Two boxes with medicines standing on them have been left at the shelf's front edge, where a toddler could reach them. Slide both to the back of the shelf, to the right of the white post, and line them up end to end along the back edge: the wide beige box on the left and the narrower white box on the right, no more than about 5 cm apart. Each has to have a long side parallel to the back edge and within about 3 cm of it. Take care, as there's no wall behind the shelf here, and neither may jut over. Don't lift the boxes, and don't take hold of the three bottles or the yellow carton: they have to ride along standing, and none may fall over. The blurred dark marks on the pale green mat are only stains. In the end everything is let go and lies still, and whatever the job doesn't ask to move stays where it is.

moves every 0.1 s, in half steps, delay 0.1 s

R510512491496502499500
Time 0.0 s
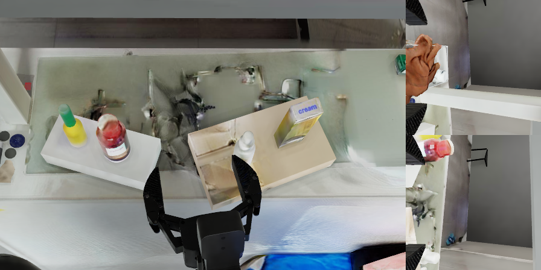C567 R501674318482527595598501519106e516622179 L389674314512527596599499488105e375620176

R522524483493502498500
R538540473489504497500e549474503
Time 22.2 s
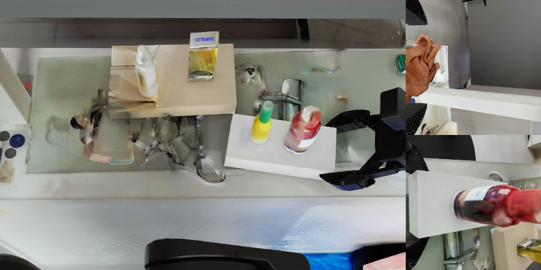C567 R559711334431571512516500599085e566634260 L389674314512527596599499488105e375620176

R510500520
R505500519500502500500
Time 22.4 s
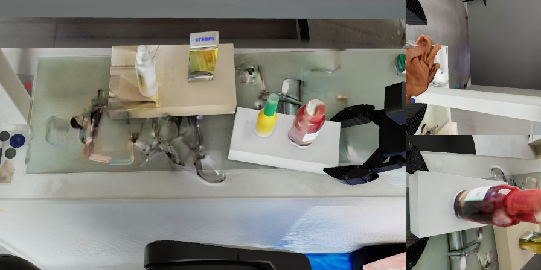C567 R560711336431571512517499599085e565634263 L389674314512527596599499488105e375620176

R505500517
R503500518500504500500
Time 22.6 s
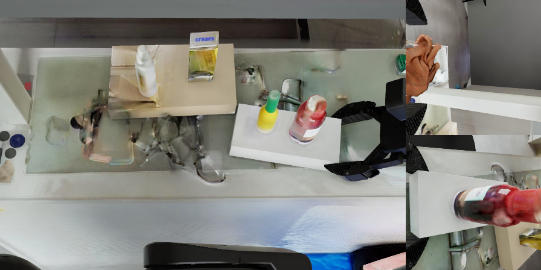C567 R561711338431571512517500598085e565635265 L389674314512527596599499488105e375620176

R502500516
R502500514
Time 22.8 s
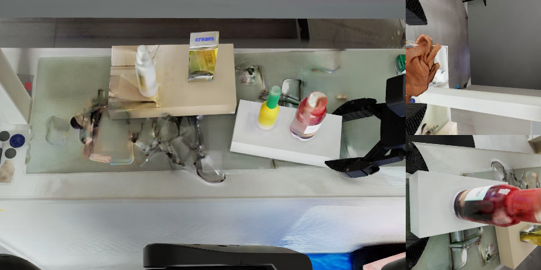C567 R561711339431571513518500598085e564635266 L389674314512527596599499488105e375620176

R502500516
R499500513
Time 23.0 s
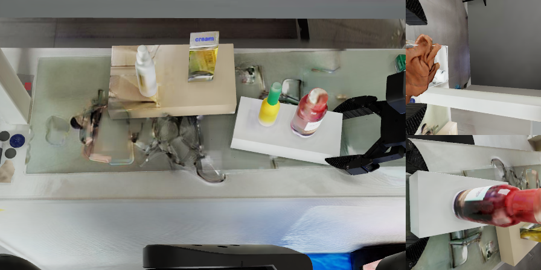C567 R562711340431571513519500598085e563635268 L389674314512527596599499488105e375620176

R498500509
hold
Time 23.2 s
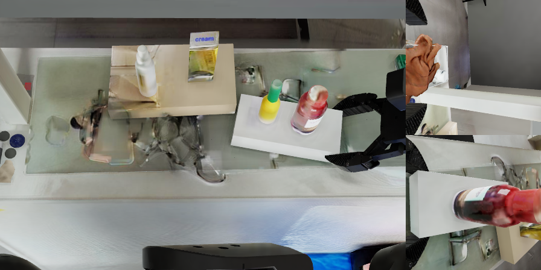C567 R561711341431571514519500598085e563636269 L389674314512527596599499488105e375620176

hold
hold
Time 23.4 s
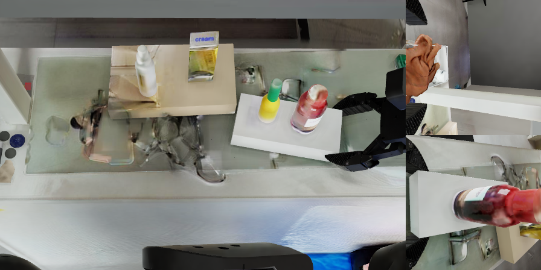C567 R562711341431571514519500598085e563636270 L389674314512527596599499488105e375620176

hold
R506500498500502500500
R510502497
R519502495500504500500
R525502493
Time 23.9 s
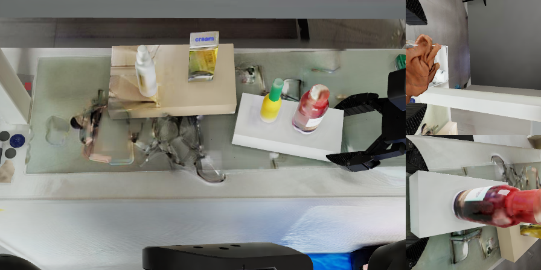C567 R563711341431571515520499598085e562636270 L389674314512527596599499488105e375620176

R523502494
R519502495498504501500
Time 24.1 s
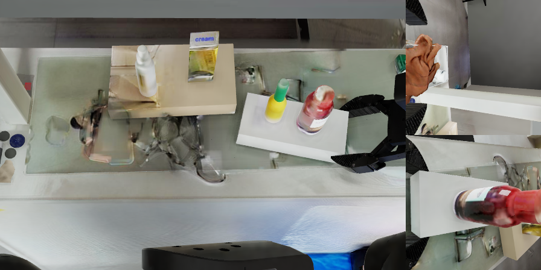C567 R565711341431571515521499598085e562635272 L389674314512527596599499488105e375620176

R512502497
R505502496
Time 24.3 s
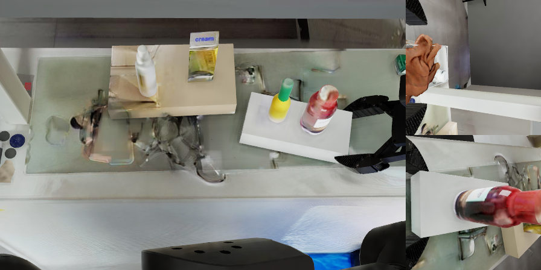C567 R567711341431571516522500597085e561635275 L389674314512527596599499488105e375620176

R499502498500500500520
R499502498500500500520
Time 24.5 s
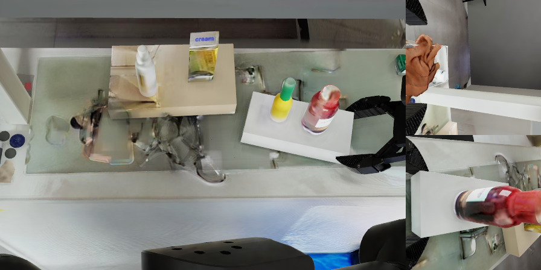C567 R567711340431571516522500598087e561635275 L389674314512527596599499488105e375620176

R501502498500500500517
R501500498500500500509
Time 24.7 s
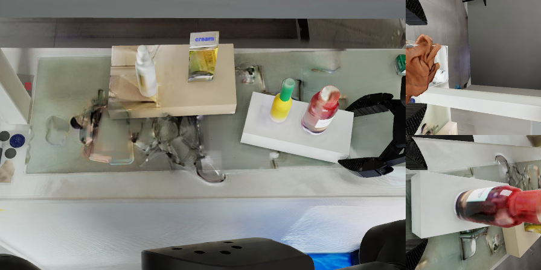C567 R567711340431571516522500597102e561635275 L389674314512527596599499488105e375620176

hold
hold
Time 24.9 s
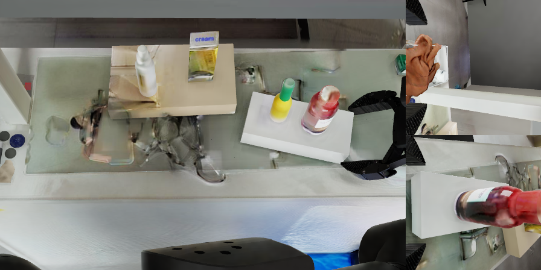C567 R566711340431571515522500598105e561635275 L389674314512527596599499488105e375620176

hold
hold
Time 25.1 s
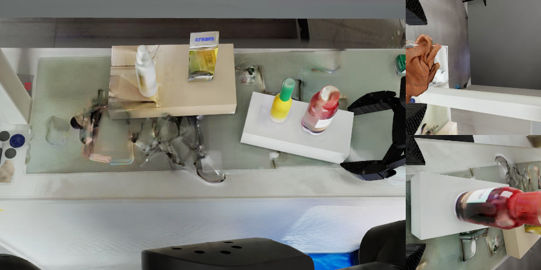C567 R566711340431571516522500598105e561635275 L389674314512527596599499488105e375620176

R514500498500506500500
R524500497500514500500
R528500490501526502500
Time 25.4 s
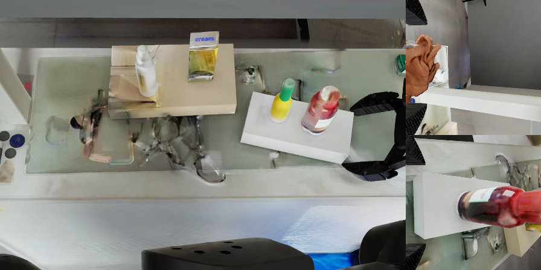C567 R568711340432571518525500597105e562635273 L389674314512527596599499488105e375620176

R527504478501532502500
R516510460496532501500e548458389
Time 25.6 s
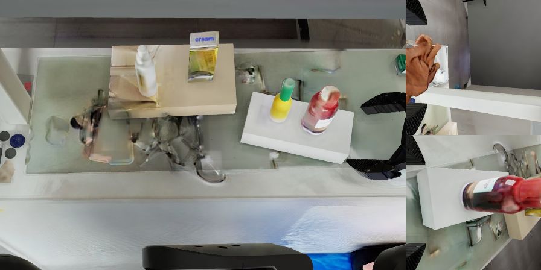C567 R571710341433569527536498593105e565634266 L389674314512527596599499488105e375620176

R504510455497532503500e545440399
R491518444494530502500
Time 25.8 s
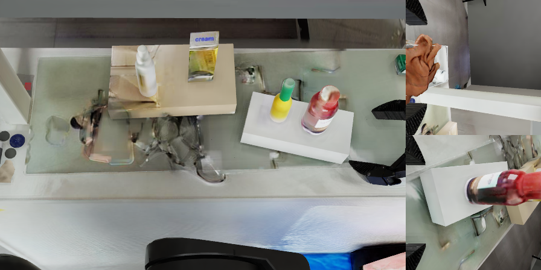C567 R574709340437568538549497587105e569630255 L389674314512527596599499488105e375620176

R482520443495530504500
R476514444495530504500
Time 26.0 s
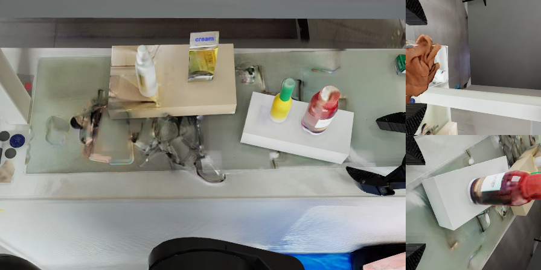C567 R573710335443567547562498578105e573621245 L389674314512527596599499488105e375620176

R483512459494516502500
R486510473
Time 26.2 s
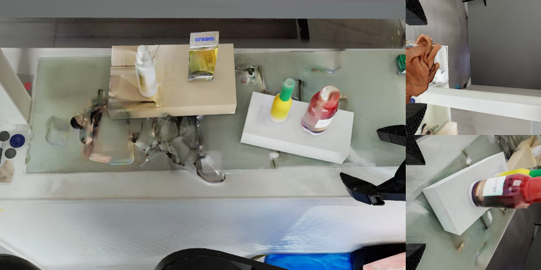C567 R571712331446568550568500574105e575617241 L389674314512527596599499488105e375620176

R496502495
hold
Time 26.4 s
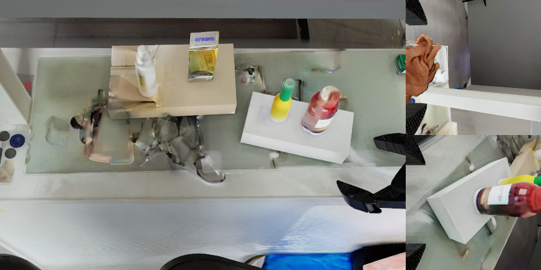C567 R571712330446568549567500574105e575616240 L389674314512527596599499488105e375620176

hold
hold
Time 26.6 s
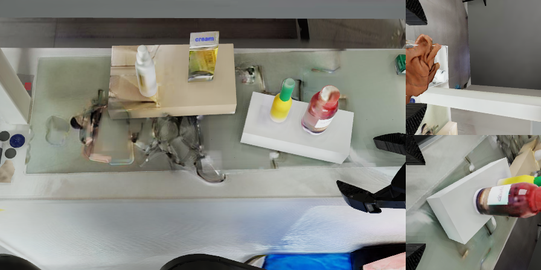C567 R571712330446568549567500574105e575616240 L389674314512527596599499488105e375620176

hold
Re490524480
Re478548465
R500496506e471560462
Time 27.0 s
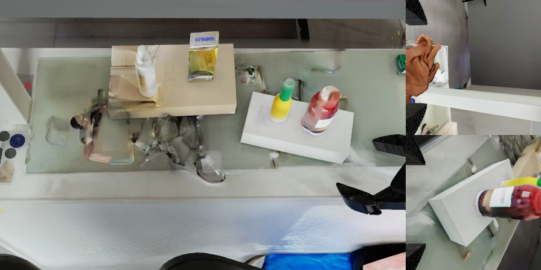C567 R571713329446569548567501574105e573619237 L389674314512527596599499488105e375620176

R500494508e466564468
R501498504e460570469
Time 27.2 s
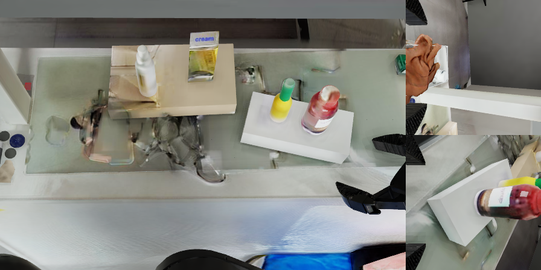C567 R570712330445568549567500574105e571623235 L389674314512527596599499488105e375620176

R503500503e453578473
R505500503e447582481
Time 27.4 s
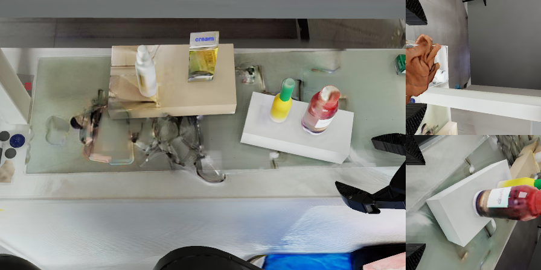C567 R570712330445568549566500575105e568630233 L389674314512527596599499488105e375620176

R505500503e451572487
hold
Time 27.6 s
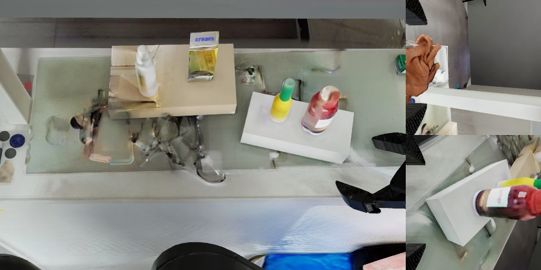C567 R570712330445568549567500575105e566633232 L389674314512527596599499488105e375620176

R503504497
R500508492
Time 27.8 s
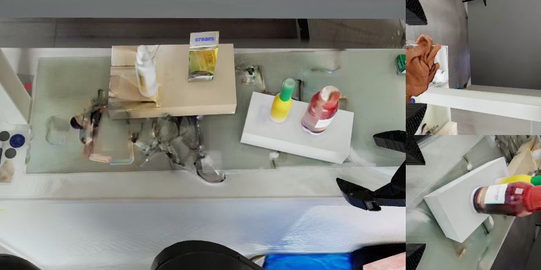C567 R571711331445567550567499574105e564636231 L389674314512527596599499488105e375620176

R500506494
hold
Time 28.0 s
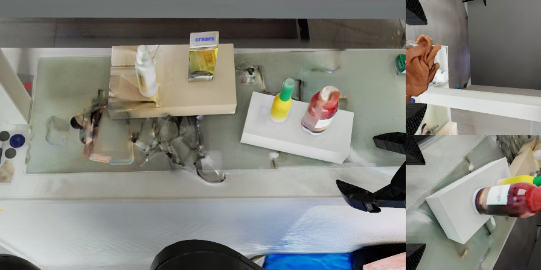C567 R571712330445568549567500574105e563637231 L389674314512527596599499488105e375620176

hold
hold
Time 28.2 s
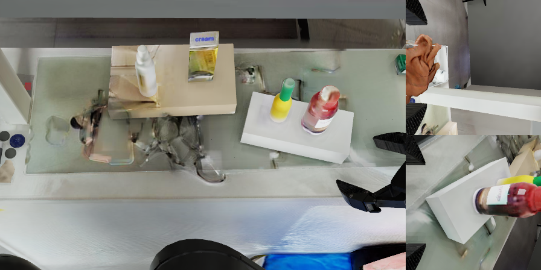C567 R571712330446568549567500574105e562638231 L389674314512527596599499488105e375620176

hold
hold
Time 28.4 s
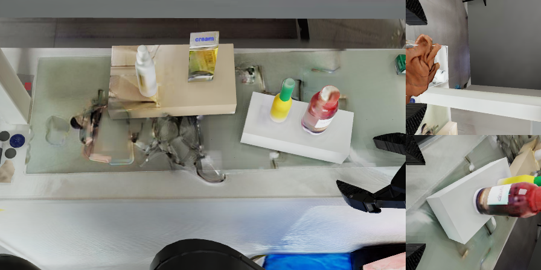C567 R571712330446568549567500574105e562638231 L389674314512527596599499488105e375620176

hold
R495500489502516501500
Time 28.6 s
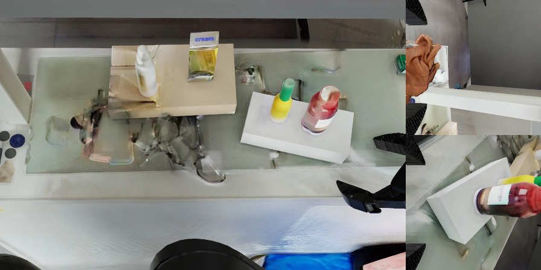C567 R571712330446568549567500574105e561639230 L389674314512527596599499488105e375620176

R490502480502530501500
R481506468501536502500
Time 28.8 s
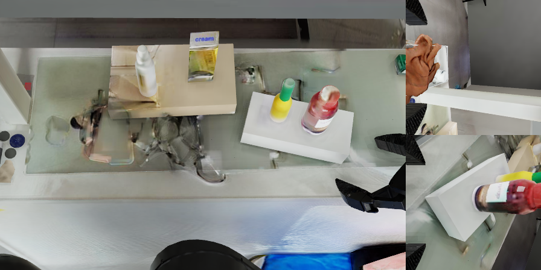C567 R571712330450567554573499568105e560639227 L389674314512527596599499488105e375620176

R477500471502536501500
R472498474503536503500
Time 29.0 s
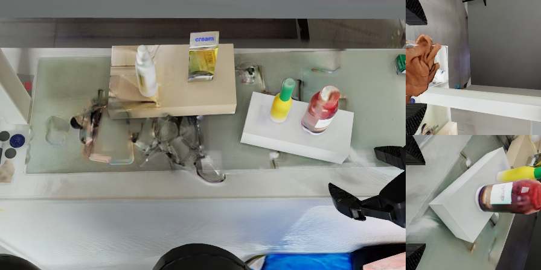C567 R569712327457567561581499558105e555640219 L389674314512527596599499488105e375620176

R469500477503538503500
R461500486502538501500
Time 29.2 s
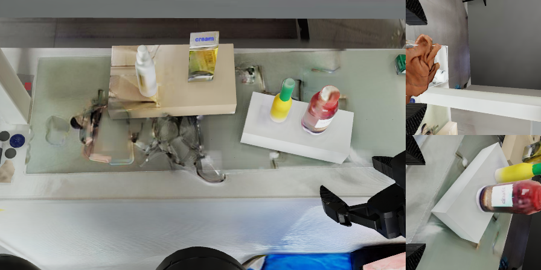C567 R567713325465566567589500546105e549641211 L389674314512527596599499488105e375620176

R451500489501538502500
R440498500502536501500
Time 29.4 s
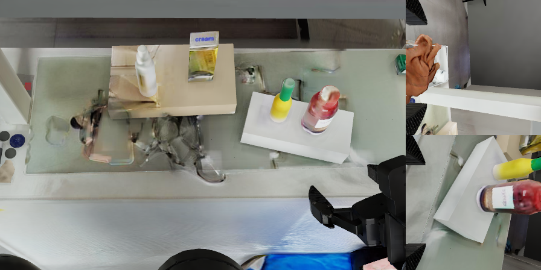C567 R563713323478565572596499529105e540643204 L389674314512527596599499488105e375620176

R427500508503536503500
R428502526503532503500
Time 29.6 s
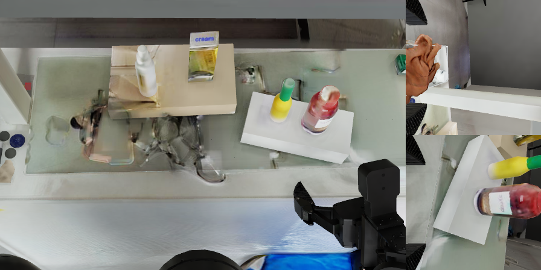C567 R558713324486565575598499519105e535645202 L389674314512527596599499488105e375620176

R434500541502526501500e467524507
R456496543502514501500e502512516
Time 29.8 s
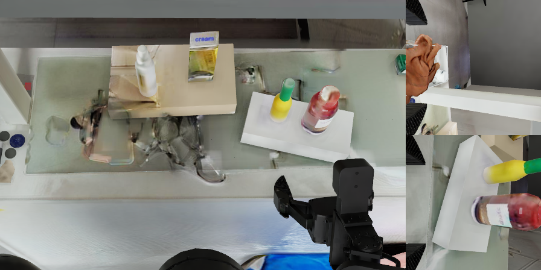C567 R551713328497564577600499505105e529648201 L389674314512527596599499488105e375620176

R471498531
R495498528
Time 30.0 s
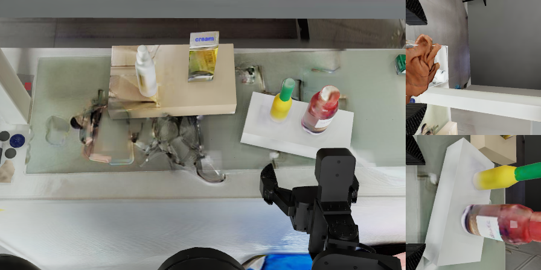C567 R549713330497564577600500503105e529649203 L389674314512527596599499488105e375620176

R504500528
R510500530e532504524
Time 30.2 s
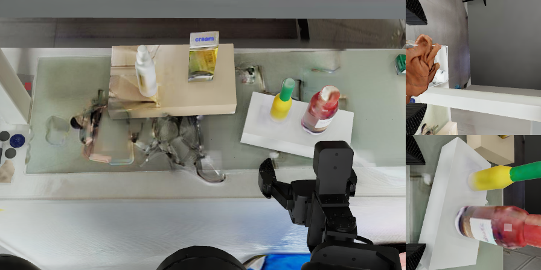C567 R548713333497564577600500504105e530650205 L389674314512527596599499488105e375620176

R513500534e535502528
R514500536
